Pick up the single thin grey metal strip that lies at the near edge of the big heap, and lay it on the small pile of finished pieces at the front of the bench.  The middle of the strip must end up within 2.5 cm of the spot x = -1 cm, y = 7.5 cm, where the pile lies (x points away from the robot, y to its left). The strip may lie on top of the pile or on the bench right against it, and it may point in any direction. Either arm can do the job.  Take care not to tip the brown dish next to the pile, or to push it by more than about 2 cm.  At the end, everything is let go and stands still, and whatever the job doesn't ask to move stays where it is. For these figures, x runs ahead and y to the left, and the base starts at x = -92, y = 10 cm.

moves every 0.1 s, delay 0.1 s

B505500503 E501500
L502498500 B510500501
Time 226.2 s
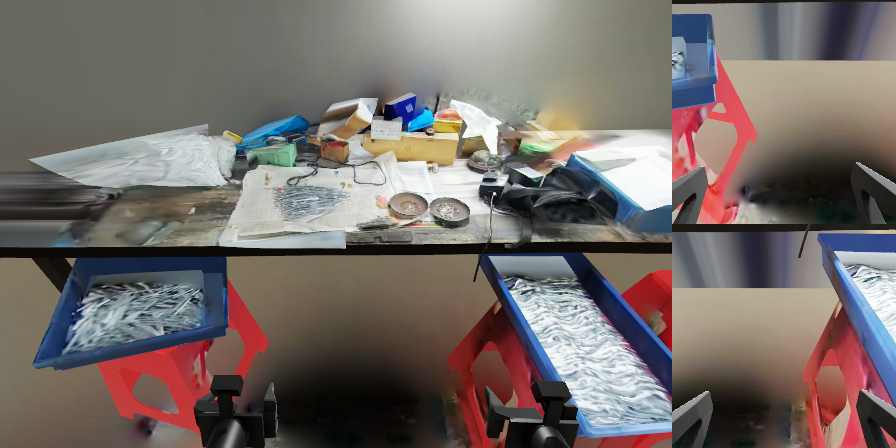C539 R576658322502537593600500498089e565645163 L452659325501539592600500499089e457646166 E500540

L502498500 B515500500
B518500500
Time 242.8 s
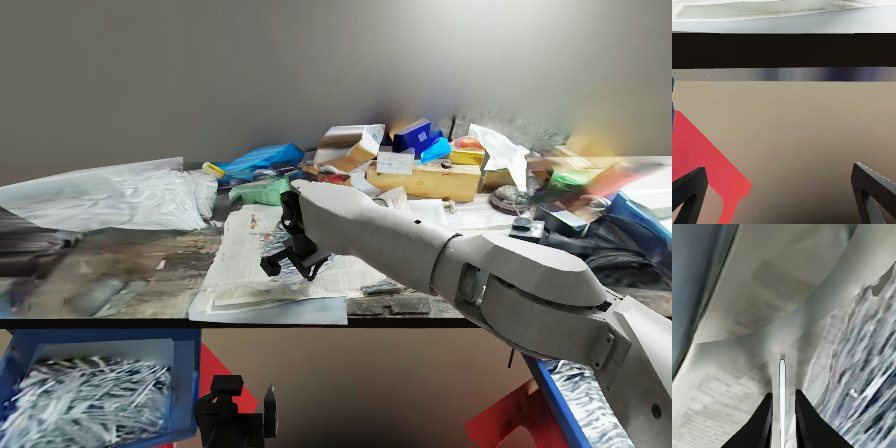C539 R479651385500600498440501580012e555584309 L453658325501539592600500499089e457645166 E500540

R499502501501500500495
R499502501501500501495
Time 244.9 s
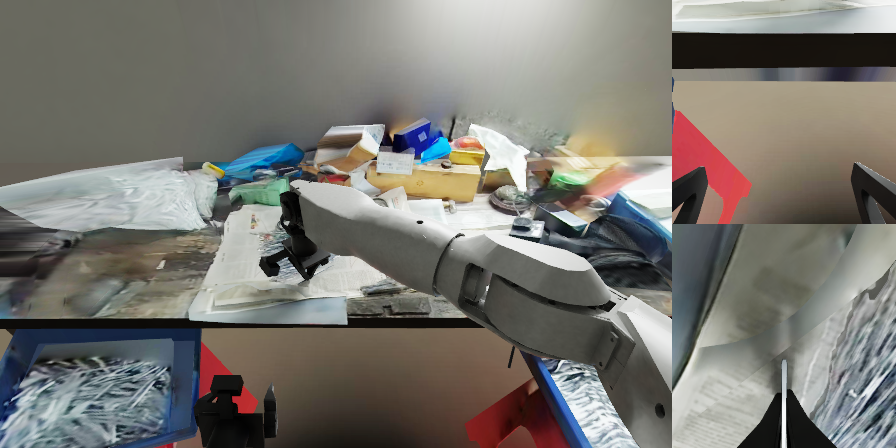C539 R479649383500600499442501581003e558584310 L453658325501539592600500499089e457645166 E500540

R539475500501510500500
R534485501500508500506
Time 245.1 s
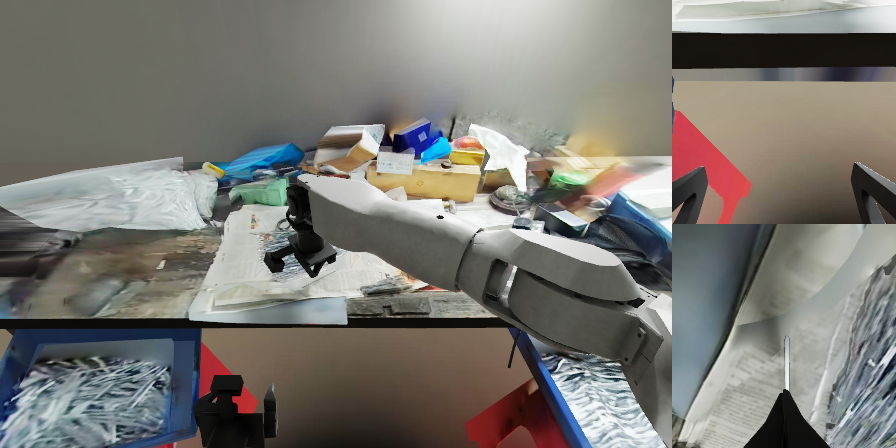C539 R488648385500600499445501584000e570586315 L458662328500539592600500500089e464649170 E500540

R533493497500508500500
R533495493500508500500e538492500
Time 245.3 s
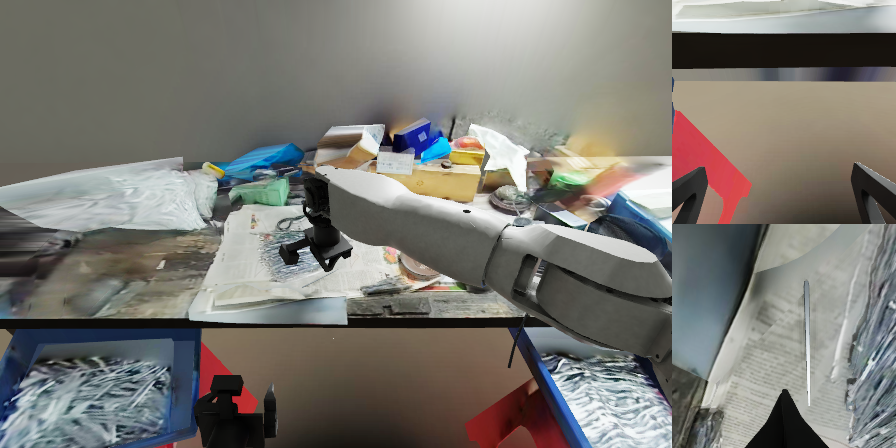C539 R493642383500600500452500588000e573581310 L453658325501539592600500499089e457645166 E500540

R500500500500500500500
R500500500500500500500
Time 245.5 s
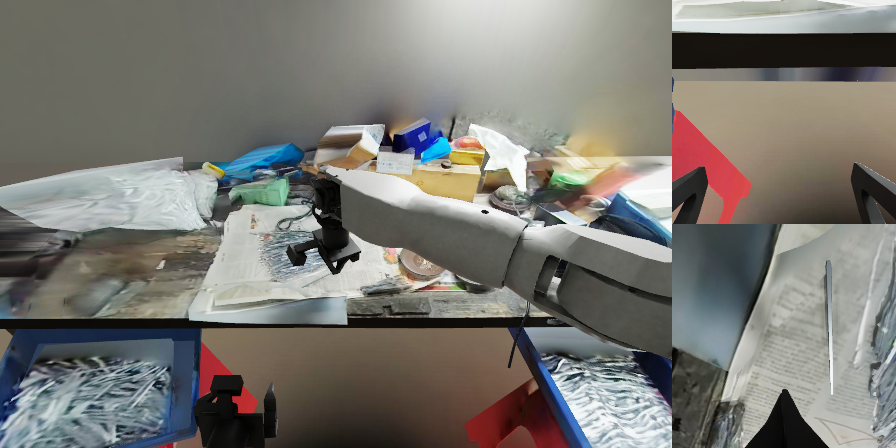C539 R497642380500600498456502590000e578581310 L453658325501539592600500499089e457645167 E500540

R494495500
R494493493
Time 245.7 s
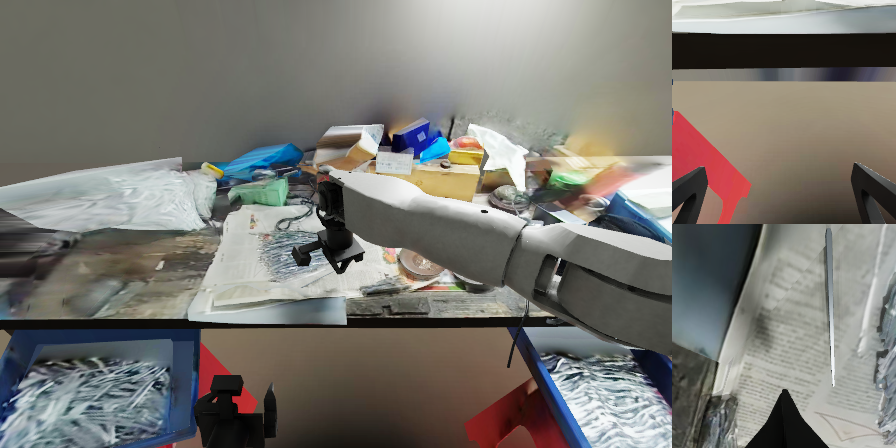C539 R497643381500600499456501590000e578580310 L453658325501539592600500499089e457645166 E500540

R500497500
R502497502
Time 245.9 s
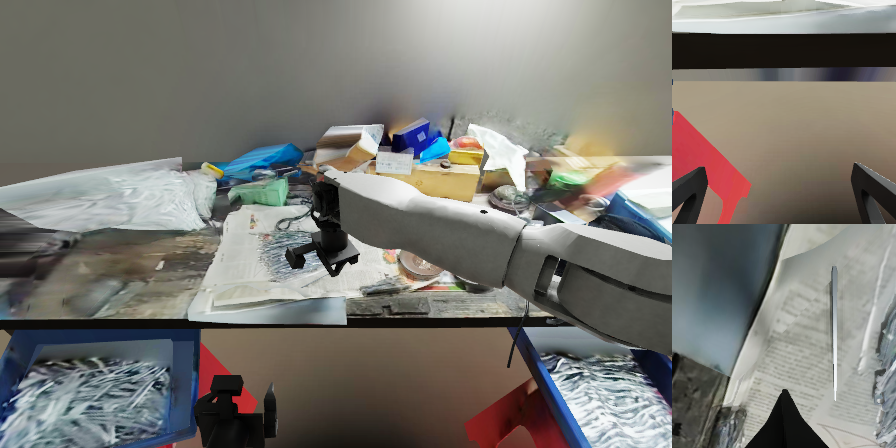C539 R495642379499600499455501589000e578580310 L453658325501539592600500499089e457645166 E500540

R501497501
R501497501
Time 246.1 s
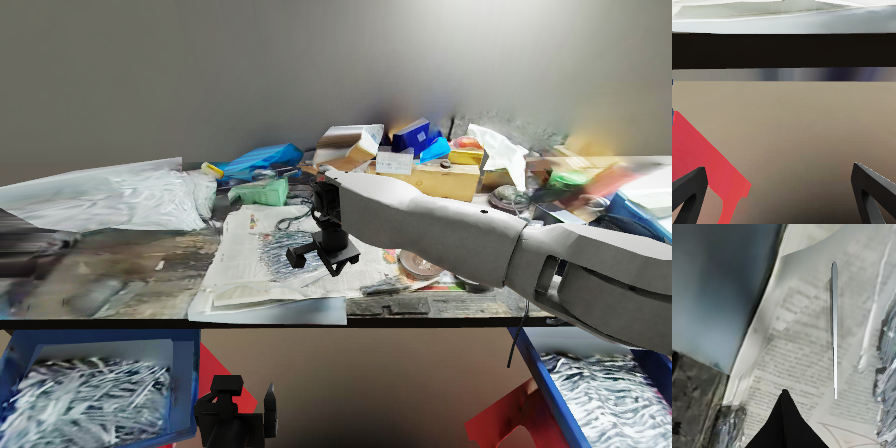C539 R495642379499600499455501589000e578580310 L453658325501539592600500499089e457645166 E500540

R501497501
R492499504500496500521
R485500507500492500521
R484500506500492500514
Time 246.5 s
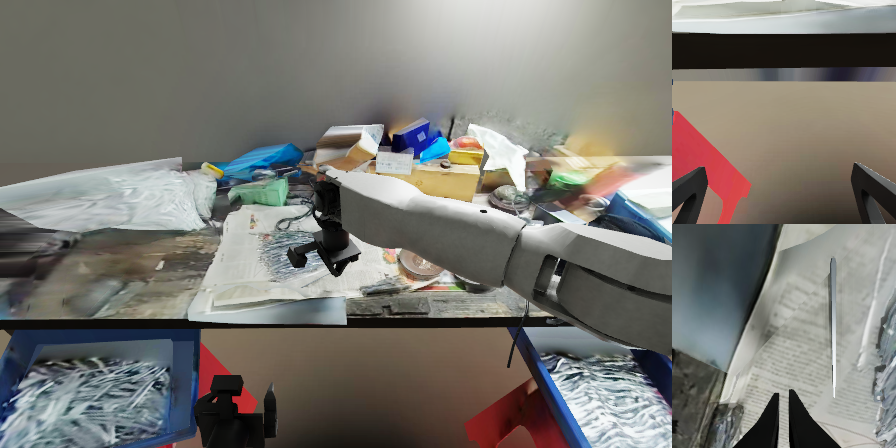C539 R495643381500600498453501588012e577580310 L453658325501539592600500499089e457645166 E500540

R481498503500495500500
R484499503501497500500
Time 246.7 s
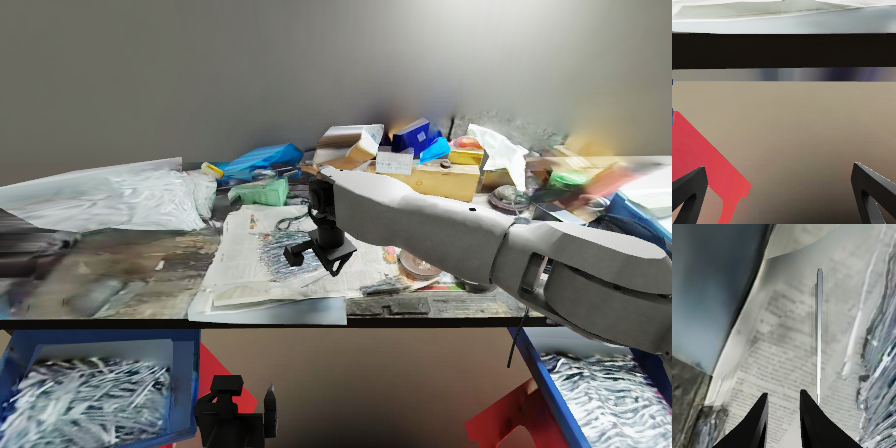C539 R492643382499600498449501586019e573580311 L453658325501539592600500499089e457645166 E500540

R488499504501498500500e487492503
R490499504e489491503
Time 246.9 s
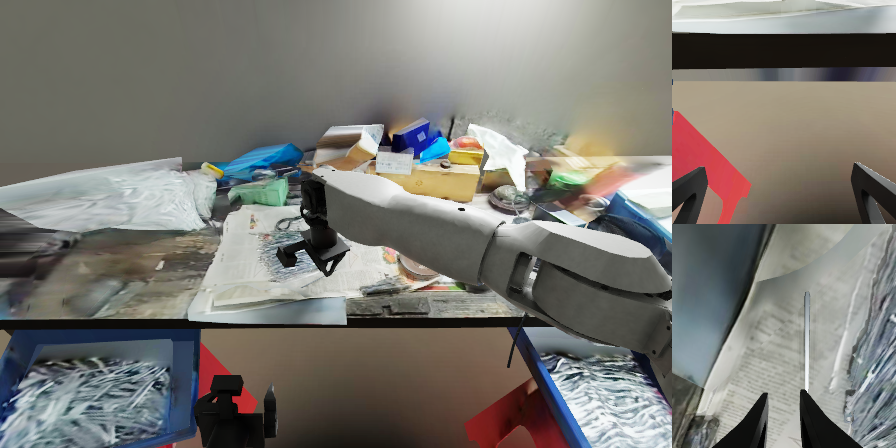C539 R489643382500600499447501585019e570580311 L453658325501539592600500499089e457645166 E500540

R492497505500498500500
R492496506
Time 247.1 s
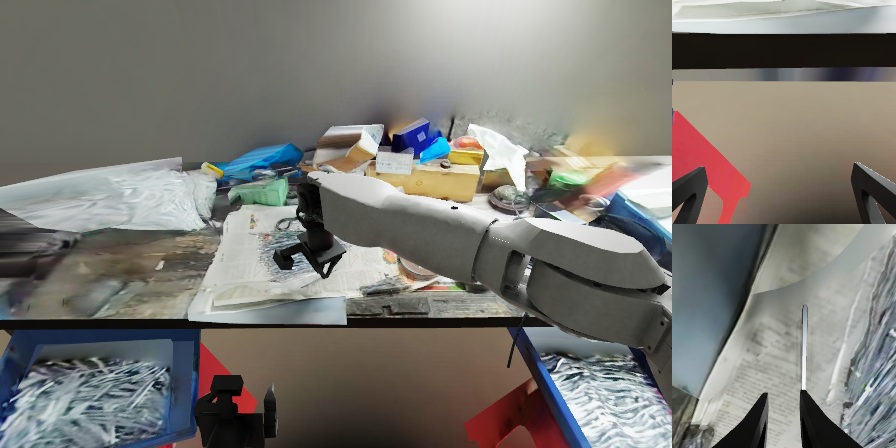C539 R488644382500600498446502584019e568578312 L453658325501539592600500499089e457645166 E500540

R492498504500498500500
R490499502
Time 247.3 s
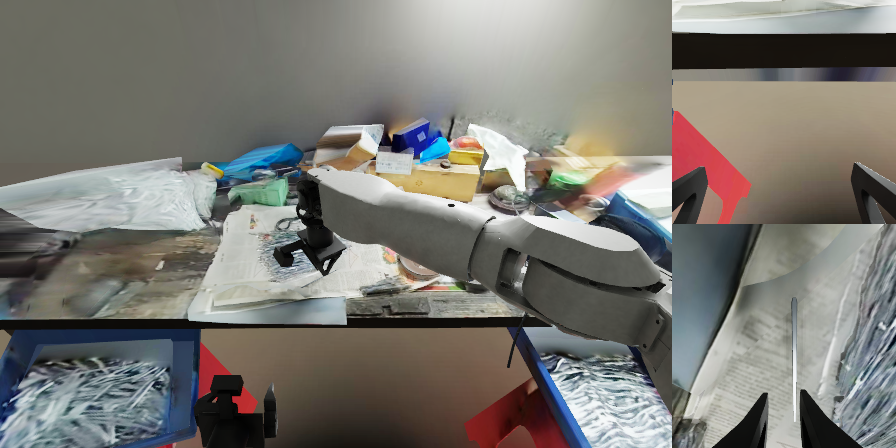C539 R487644384500600498446501584019e567578312 L453658325501539592600500499089e457645166 E500540

R492498501
R496498500
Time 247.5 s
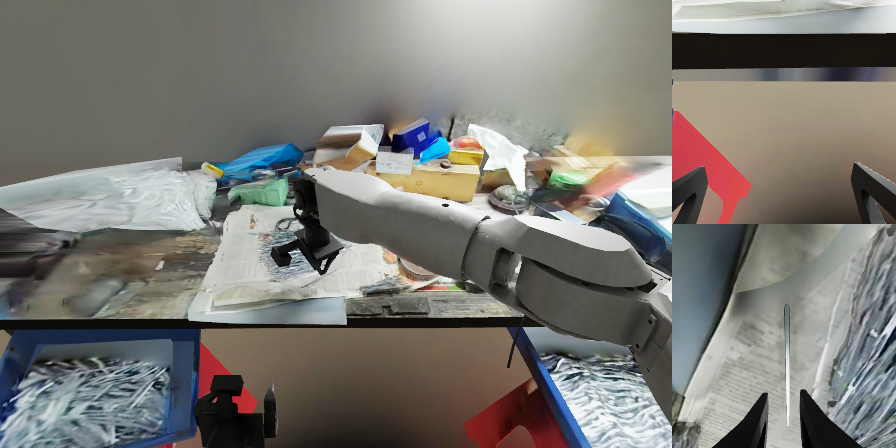C539 R486644384500600498445501584019e565578312 L453658325501539592600500499089e457645166 E500540

R499498500
R500498501
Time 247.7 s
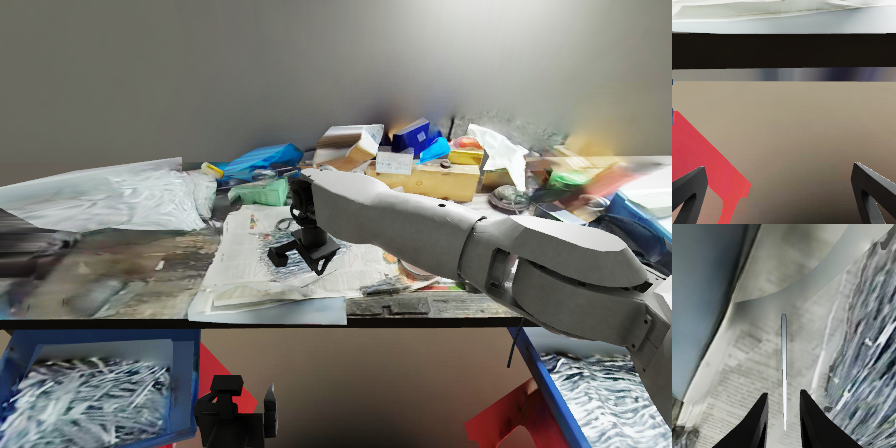C539 R484644384500600498445501583019e564578312 L453658325501539592600500499089e457645166 E500540

R500498501
R500498501
R500498501
R500498501
R500498501
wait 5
R499503499
R499506499501499500500
R498506499
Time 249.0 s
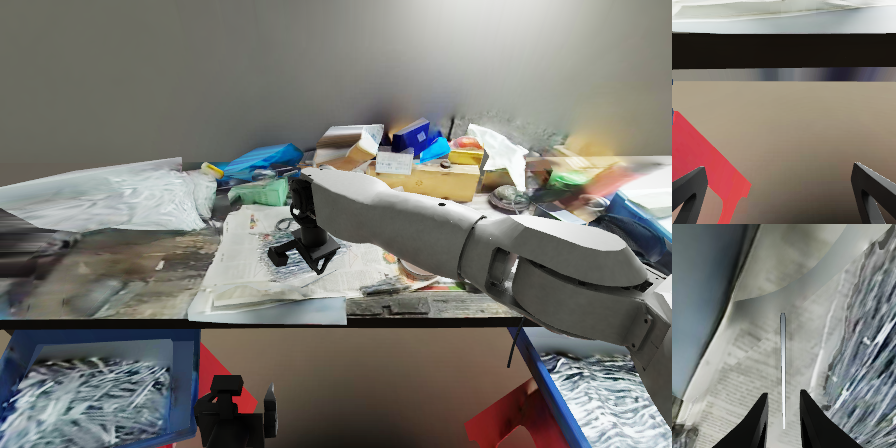C539 R484644384500600499445501583019e564578312 L453658325501539592600500499089e457645166 E500540

R499507498
R499508498
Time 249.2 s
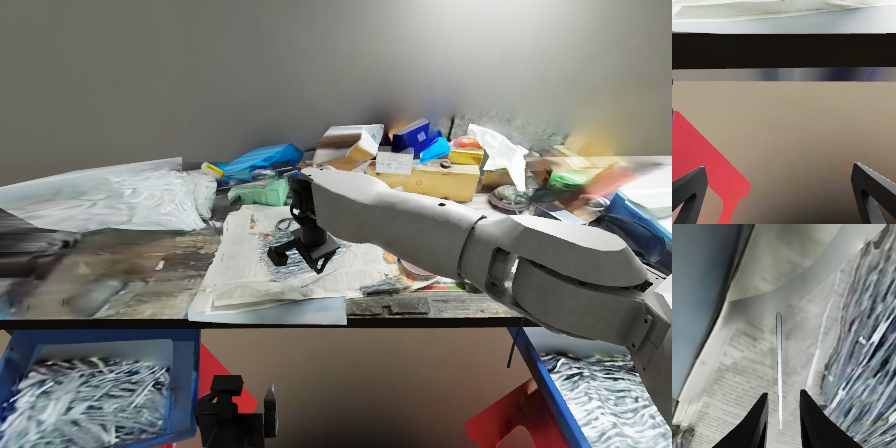C539 R484644385499600500444500583019e564578312 L453658325501539592600500499089e457645166 E500540

R499509498
R498510497
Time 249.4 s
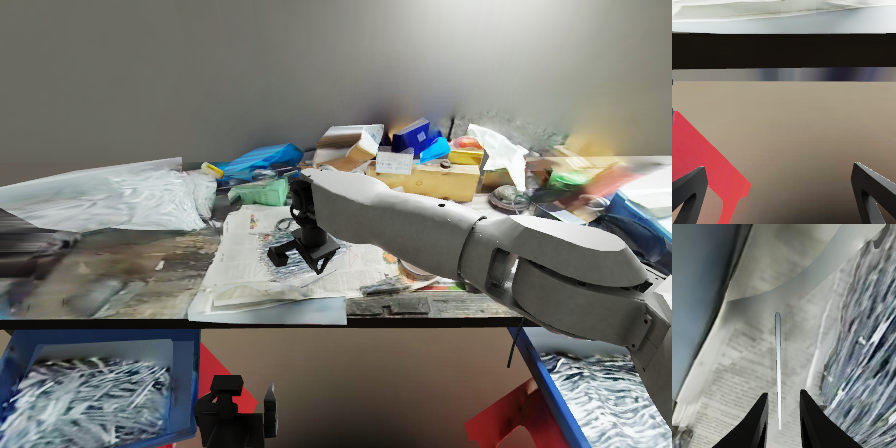C539 R484644385499600500444500583019e564578312 L453658325501539592600500499089e457645166 E500540

R499512497
R499510498
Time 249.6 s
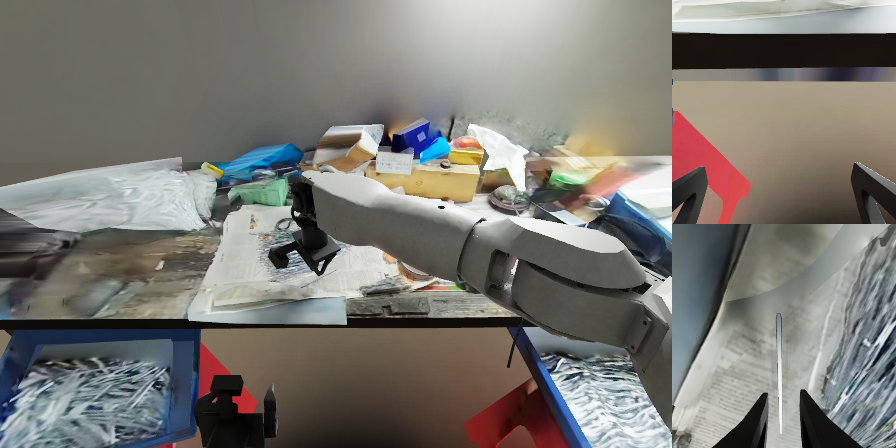C539 R484646385499600500444500583019e564579311 L453658325501539592600500499089e457645166 E500540

R498509497
R498508497
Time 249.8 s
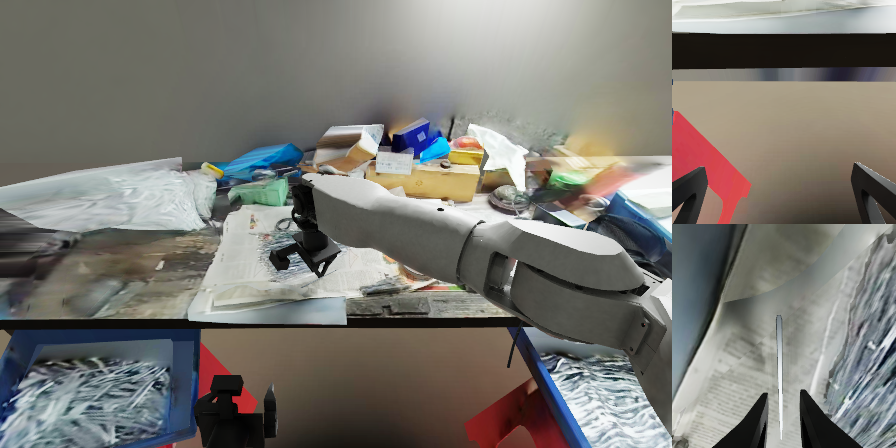C539 R485647385500600500445500583019e564579311 L453658325501539592600500499089e457645166 E500540

R499507498
R499507498
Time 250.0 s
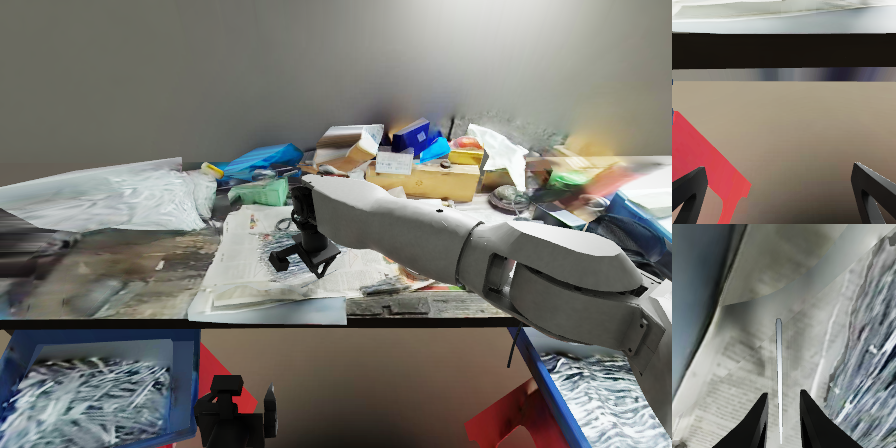C539 R484647385499600500444500583019e564580311 L453658325501539592600500499089e457645166 E500540

R499507498
R498507498
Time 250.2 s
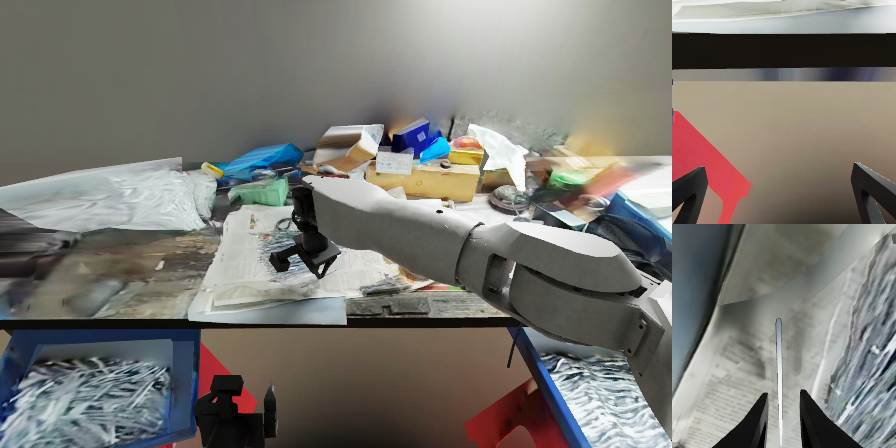C539 R485648385500600500445500583019e563580311 L453658325501539592600500499089e457645166 E500540

R498507497
R499507497
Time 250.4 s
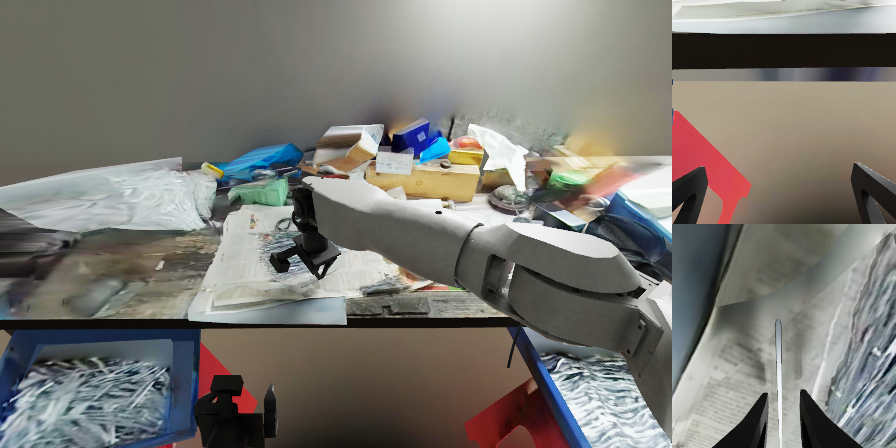C539 R485649385500600500445500583019e563580311 L453658325501539592600500499089e457645166 E500540

R499507497
R499507498
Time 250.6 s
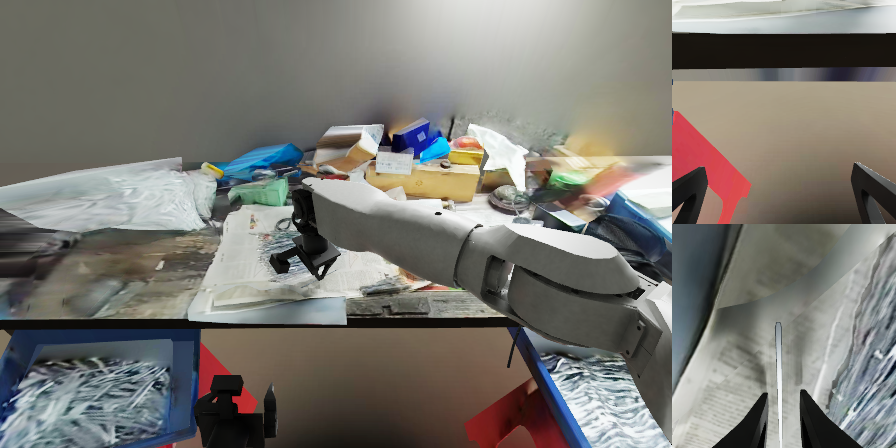C539 R484649385500600500444500583019e563580311 L453658325501539592600500499089e457645166 E500540

R499507498
R499507498
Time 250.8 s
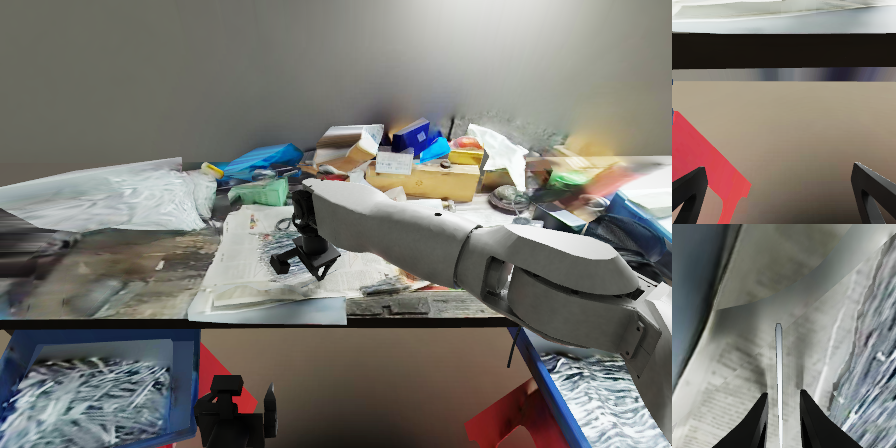C539 R485650385500600500445500583019e563581311 L453658325501539592600500499089e457645166 E500540

R498507497
R498507498
